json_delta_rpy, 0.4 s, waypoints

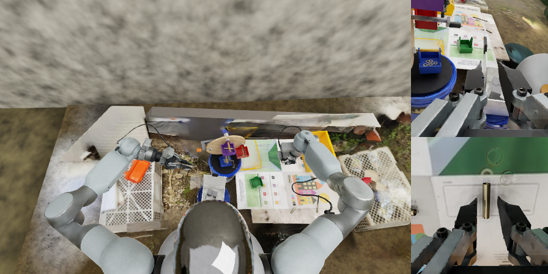R 502 -453 11, 0 0 -100, 100 0 0, 20. L 406 92 248, -20 -92 -33, -97 13 22, 16. Camera 59 8 1267, 44 1 -90, -1 -100 -2

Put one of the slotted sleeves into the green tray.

{"right": {"position": {"x": 0.7, "y": 0.0, "z": -0.1}, "rotation": {"roll": 0.1, "pitch": 0.0, "yaw": 0.0}, "grip": 0.18}}
